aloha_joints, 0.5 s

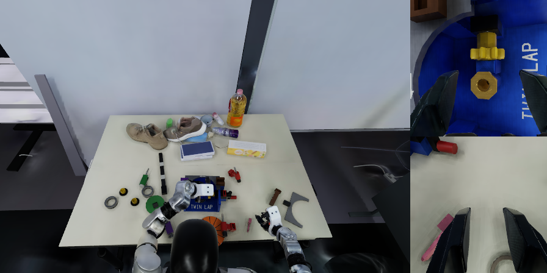R joints 1 -81 13 2 72 10 30, 288 -269 42, 70 45 -56, 46 -88 -14, 29. L joints -65 19 -34 6 27 49 -74, 355 -12 81, 32 -49 -81, -94 -6 -33, 58. Camera -84 -17 987, 66 2 -75, 7 -100 3
[-1.140, 0.327, -0.585, 0.097, 0.470, 0.851, -1.296, 0.68, 0.020, -1.418, 0.226, 0.041, 1.264, 0.170, 0.523, 0.34]

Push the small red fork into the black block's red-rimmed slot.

[-1.140, 0.327, -0.585, 0.097, 0.470, 0.851, -1.296, 0.68, 0.319, -1.402, 0.103, 0.147, 1.269, -0.079, 0.527, 0.50]
